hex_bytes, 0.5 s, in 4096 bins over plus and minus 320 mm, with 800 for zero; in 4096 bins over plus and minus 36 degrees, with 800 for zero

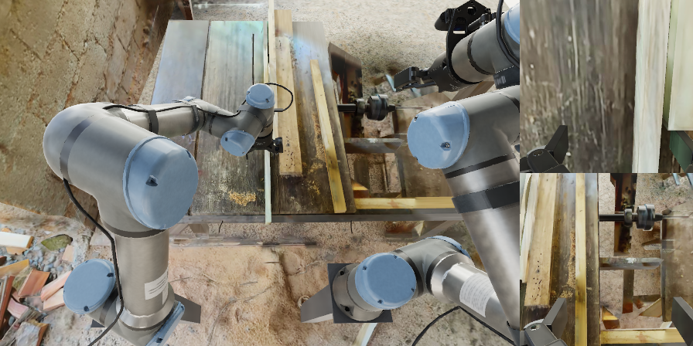R 352 495 480, 1 87 49, 100 -1 0, 87. L 8 906 550, 1 100 0, 100 -1 1, 88. Camera 919, 1 88 47, 100 -1 0

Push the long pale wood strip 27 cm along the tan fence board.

8008008008008008000068557FE7F980F8047FE74E
